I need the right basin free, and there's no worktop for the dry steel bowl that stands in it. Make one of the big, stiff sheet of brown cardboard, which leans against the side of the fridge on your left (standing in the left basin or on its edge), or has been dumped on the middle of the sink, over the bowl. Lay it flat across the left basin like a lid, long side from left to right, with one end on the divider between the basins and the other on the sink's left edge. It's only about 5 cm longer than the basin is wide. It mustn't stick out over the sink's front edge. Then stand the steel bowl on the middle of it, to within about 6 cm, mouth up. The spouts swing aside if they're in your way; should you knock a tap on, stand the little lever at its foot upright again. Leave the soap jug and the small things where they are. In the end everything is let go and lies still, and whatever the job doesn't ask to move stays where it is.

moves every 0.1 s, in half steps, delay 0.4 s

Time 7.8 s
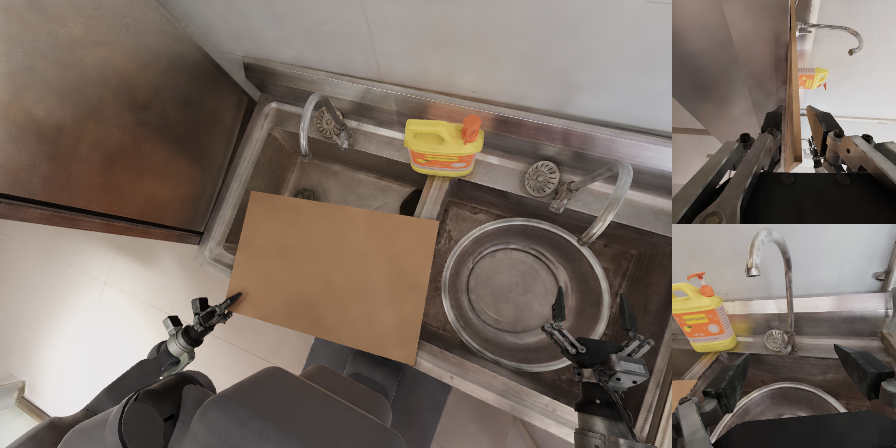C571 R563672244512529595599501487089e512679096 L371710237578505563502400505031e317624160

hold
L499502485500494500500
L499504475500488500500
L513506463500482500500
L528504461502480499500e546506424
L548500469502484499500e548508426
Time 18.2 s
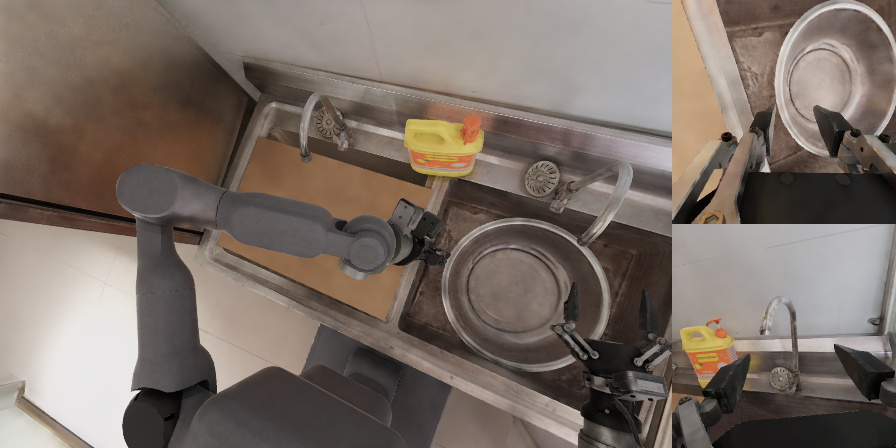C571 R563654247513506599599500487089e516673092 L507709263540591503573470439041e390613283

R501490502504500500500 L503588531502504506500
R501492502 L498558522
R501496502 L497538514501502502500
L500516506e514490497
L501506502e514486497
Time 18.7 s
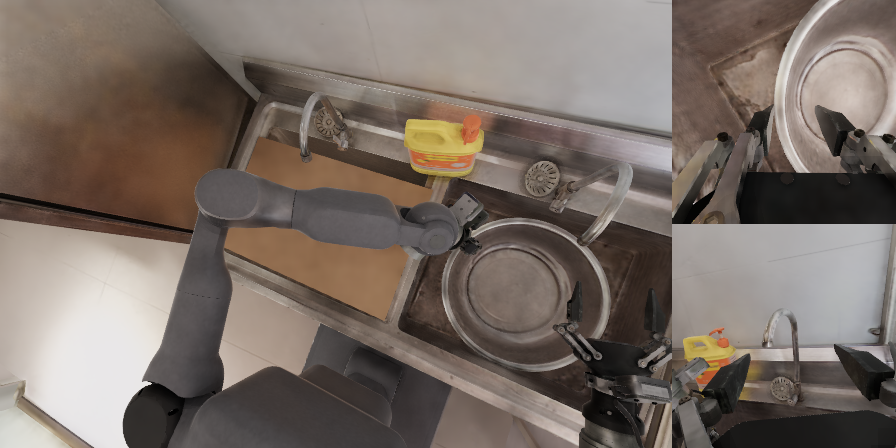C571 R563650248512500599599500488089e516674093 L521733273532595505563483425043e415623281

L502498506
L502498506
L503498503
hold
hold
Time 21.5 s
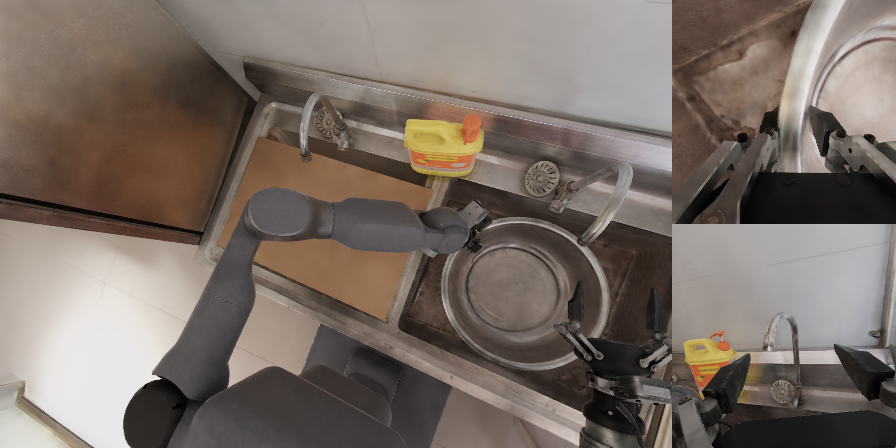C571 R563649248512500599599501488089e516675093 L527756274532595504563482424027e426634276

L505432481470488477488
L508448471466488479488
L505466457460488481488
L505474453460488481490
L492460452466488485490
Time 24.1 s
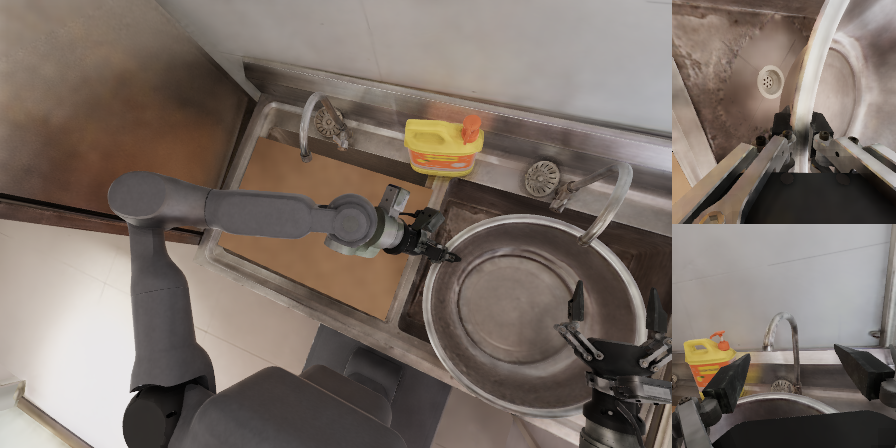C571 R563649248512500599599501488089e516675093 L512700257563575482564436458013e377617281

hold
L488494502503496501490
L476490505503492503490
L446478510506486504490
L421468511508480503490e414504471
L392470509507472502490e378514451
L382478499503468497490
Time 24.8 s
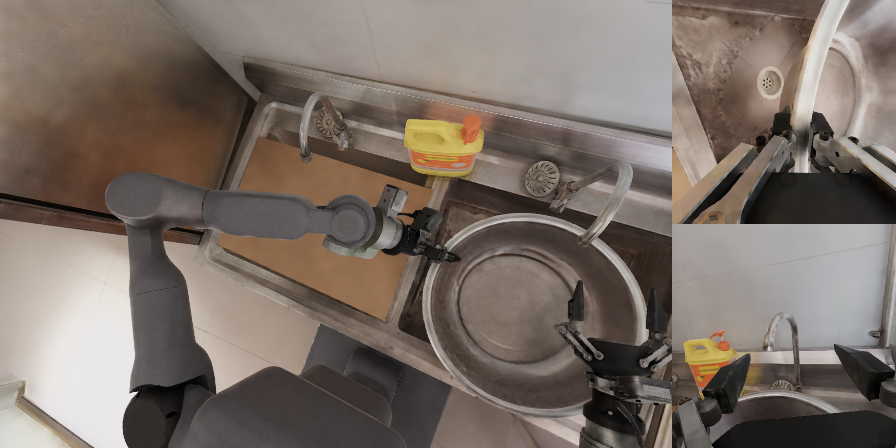C571 R563649248512500599599501488089e516675093 L510698258563576485566437459013e371617279

L372492489498468494490
L369500488496468491490
L368506491497468493490
L370506492497470493490
L373504498496472495490
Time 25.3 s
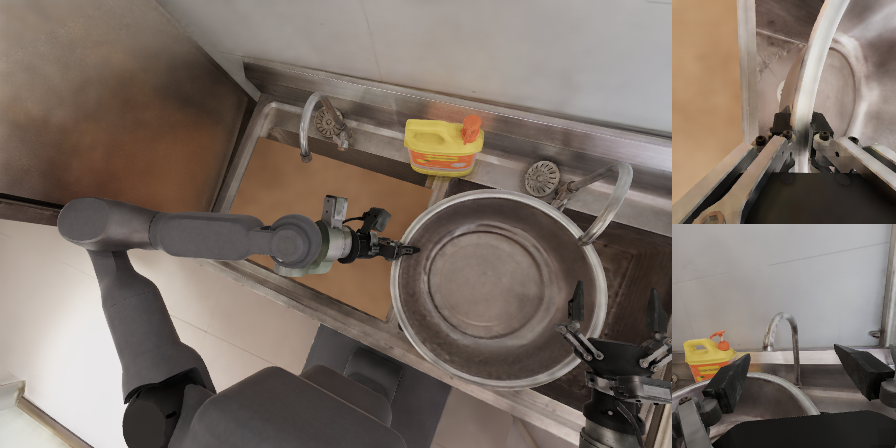C571 R563649248512500599599501488089e516675093 L488692263565576503574438473013e349617268

L371506505495474498490
L373504515498476501490
L373504521499478503490
L372504519497476503490
L370504520497472503490
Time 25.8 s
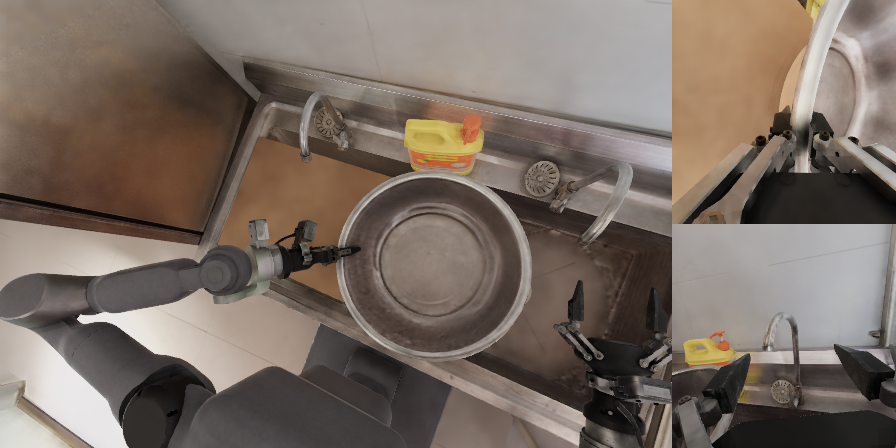C571 R563649248512500599599501488089e516675093 L455691264567572520574433495013e317618231

L367506517498466505490e512510337
L367506511498464507490e526510346
L369506505497462510490
L371508498498460511490
L393516494497464510490
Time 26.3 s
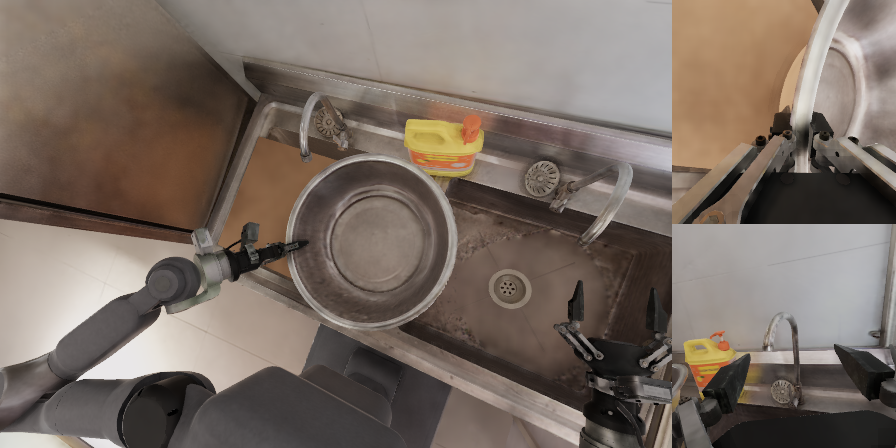C571 R563649248512500599599501488089e516675093 L423692269560573533574434513013e310617187

L414522494497472508490
L449526496497484503490
L466530500498490501490e508510486
L485524499497494499490e504514494
L491516499
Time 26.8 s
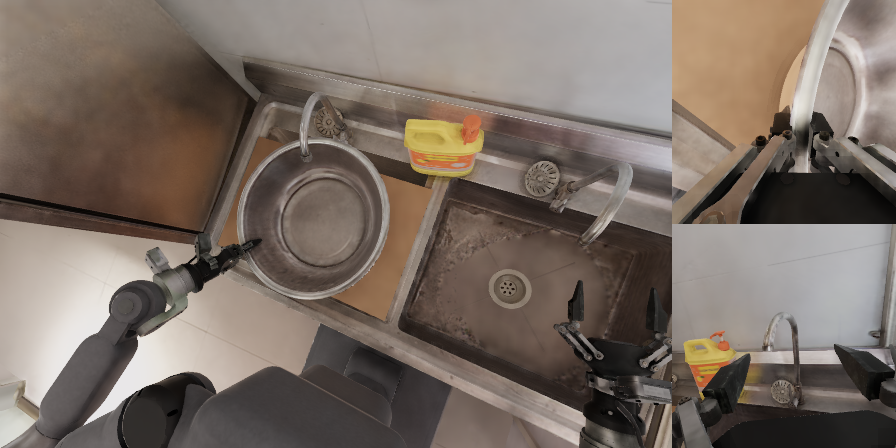C571 R563649248512500599599501488089e516675093 L392693271541577549571440537013e318616156

L496510500
L496508500
L497504499
hold
hold
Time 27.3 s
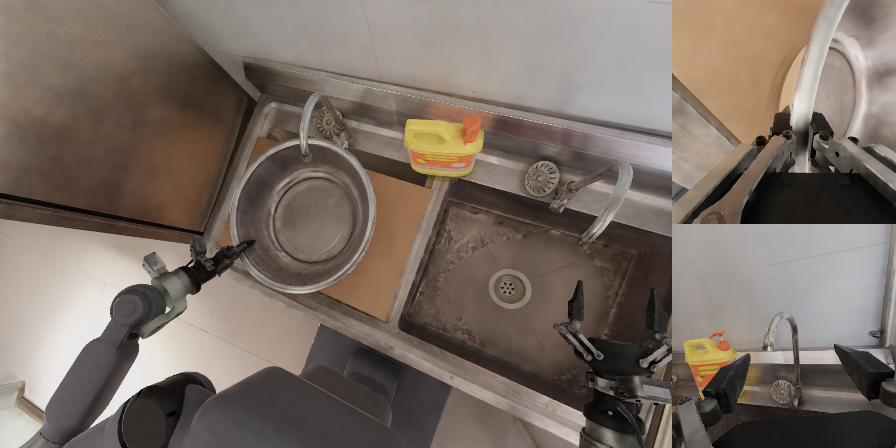C571 R563649248512500599599501488089e516675093 L386698271537578551568440542013e320618153

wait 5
L500500500500498500532
L500500500500498500532
L499502498500500500527
L499504496498500501510
L497504497
hold
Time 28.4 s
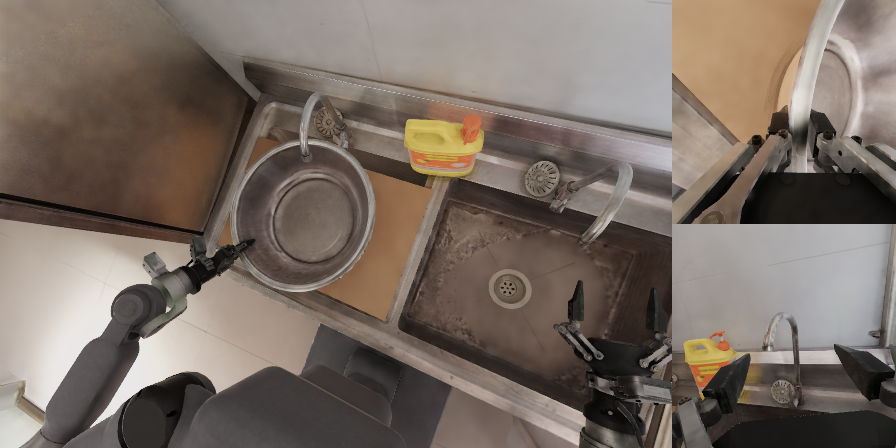C571 R563649248512500599599501488089e516675093 L386698272537578551568440543034e320618153

hold
hold
L492486490
L484470480
L473446468503498501500
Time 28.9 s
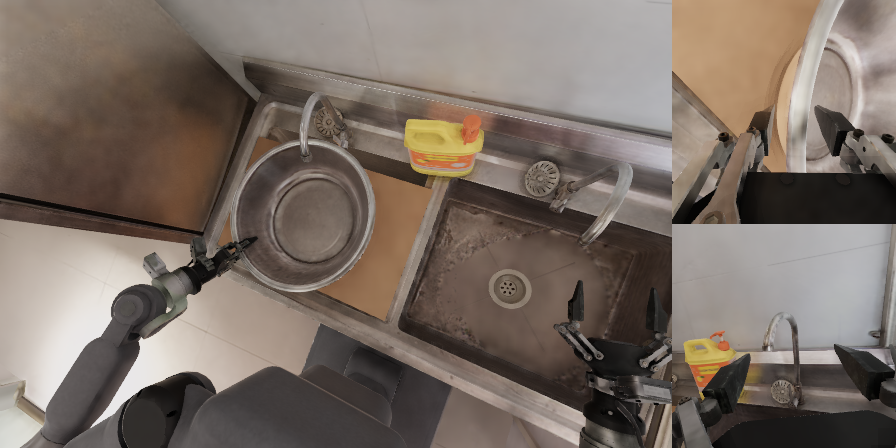C571 R563649248512500599599501488089e516675093 L386698272537578551568440543043e321617151

L467430459504496500500
L463424465511484496500
L463426471516476492500
L475446480514480492500e593472424
L485462489511486496500e563466457
L493486492502494499500
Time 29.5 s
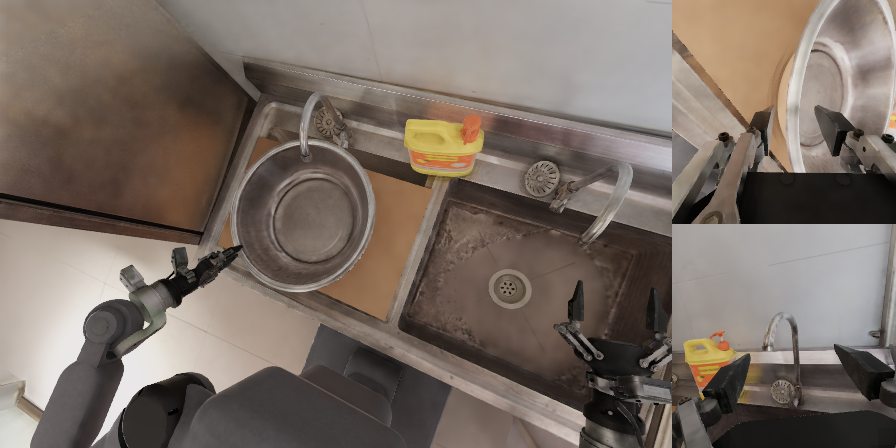C571 R563649248512500599599501488089e516675093 L380686265536577553566439544043e331614138

L499496496
hold
hold
hold
hold
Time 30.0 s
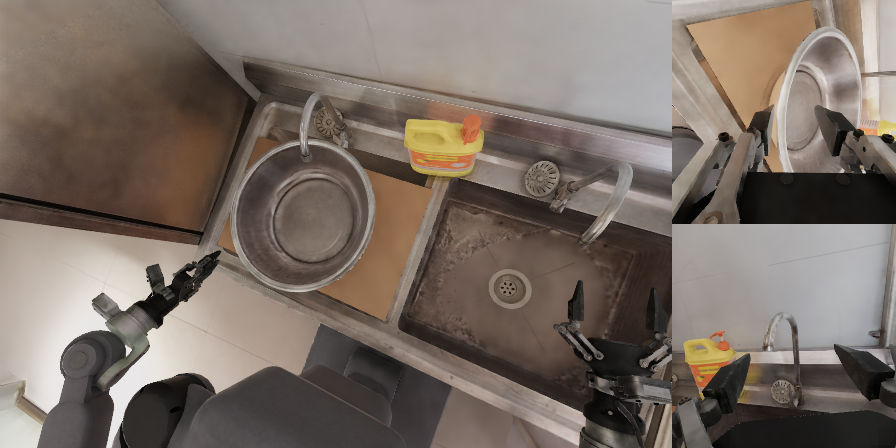C571 R563649248512500599599501488089e516675093 L375676261532570564557432546043e348609123

hold
hold
hold
hold
hold
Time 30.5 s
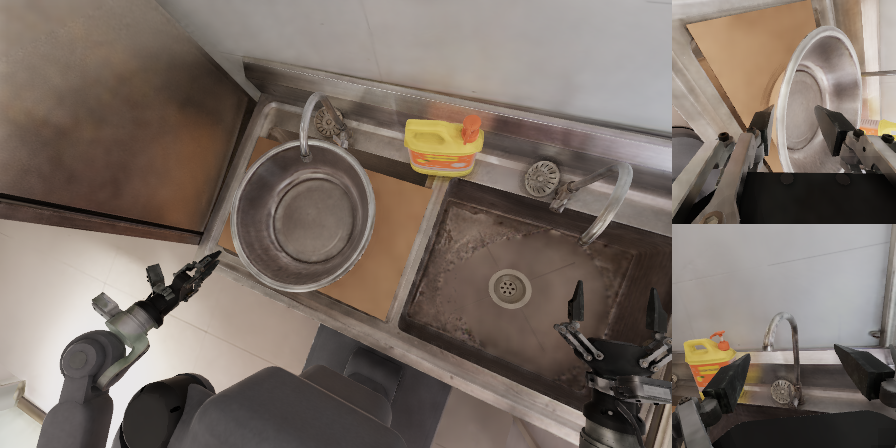C571 R563649248512500599599501488089e516675093 L375676261532570564557432546043e348608124

hold
hold
hold
hold
hold
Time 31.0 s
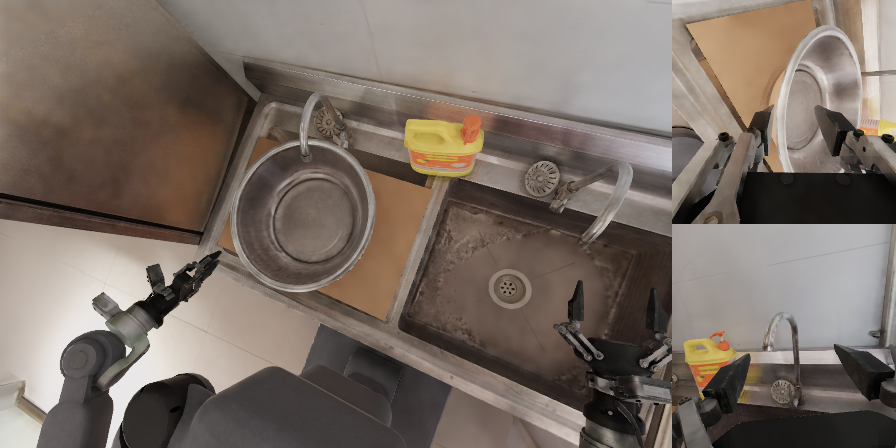C571 R563649248512500599599501488089e516675093 L375676261532570564557432546043e348608124

hold
hold
hold
hold
hold
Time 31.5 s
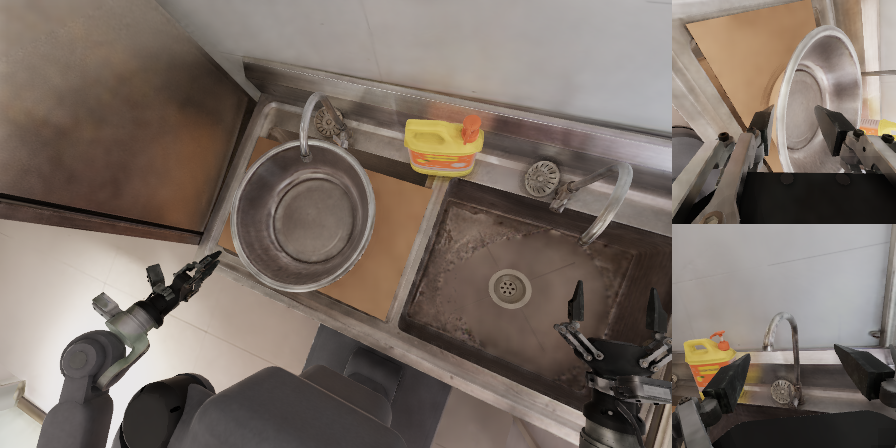C571 R563649248512500599599501488089e516675093 L375676261532570564557432546043e348608124

done
